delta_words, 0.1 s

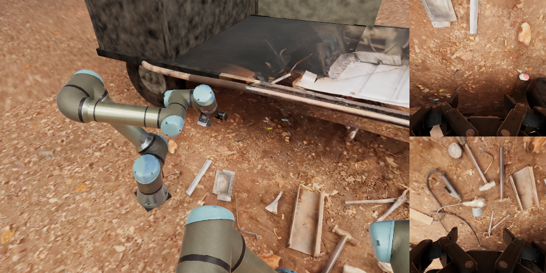R 578 679 286, 40 87 29, -60 1 80, 88. L 42 819 995, 15 81 56, -92 -10 39, 88. Camera 1103, 0 69 72, 100 0 0

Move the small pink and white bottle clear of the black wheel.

L left 23 down 60 away 44 tipaway 4 ccw 14
